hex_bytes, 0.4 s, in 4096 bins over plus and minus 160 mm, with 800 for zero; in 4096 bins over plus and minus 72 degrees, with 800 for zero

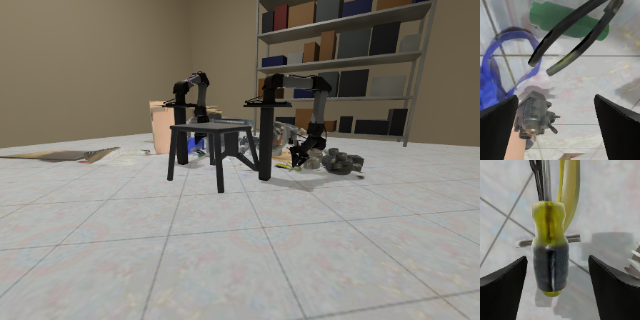R 355 327 1213, -49 78 38, 72 12 68, 67. L -348 251 1606, -1 100 0, 16 0 -99, 83. Camera 366, 0 24 97, 100 -1 0

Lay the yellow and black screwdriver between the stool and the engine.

8008057F78008008003C48008008008008008000EF
